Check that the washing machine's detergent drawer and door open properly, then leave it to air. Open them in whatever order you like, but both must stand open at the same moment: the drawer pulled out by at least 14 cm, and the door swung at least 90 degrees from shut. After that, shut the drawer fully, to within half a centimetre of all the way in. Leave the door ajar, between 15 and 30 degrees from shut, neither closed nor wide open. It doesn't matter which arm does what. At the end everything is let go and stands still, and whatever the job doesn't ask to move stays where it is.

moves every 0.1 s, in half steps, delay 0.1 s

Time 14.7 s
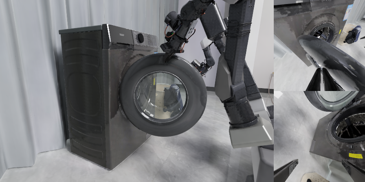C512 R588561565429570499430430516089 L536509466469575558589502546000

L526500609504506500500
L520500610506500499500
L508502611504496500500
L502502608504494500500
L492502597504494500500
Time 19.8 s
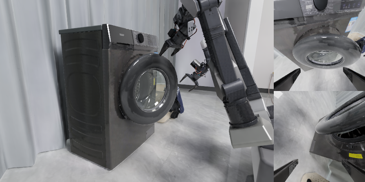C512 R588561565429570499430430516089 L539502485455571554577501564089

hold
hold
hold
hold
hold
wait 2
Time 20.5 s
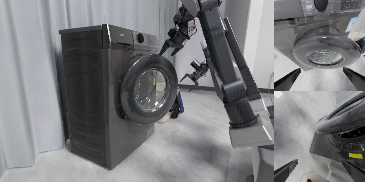C512 R588561565429570499430430516089 L539502485455571554577500564089

hold
hold
hold
hold
hold
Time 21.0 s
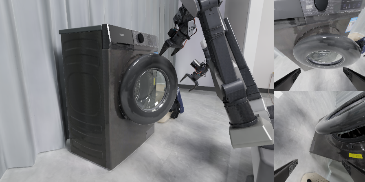C512 R588561565429570499430430516089 L539502485455571554577500564089

hold
hold
hold
hold
hold
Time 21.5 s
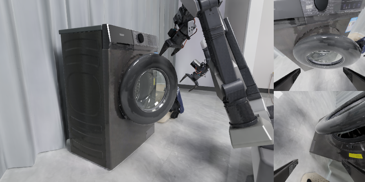C512 R588561565429570499430430516089 L539502485455571554577500564089

done
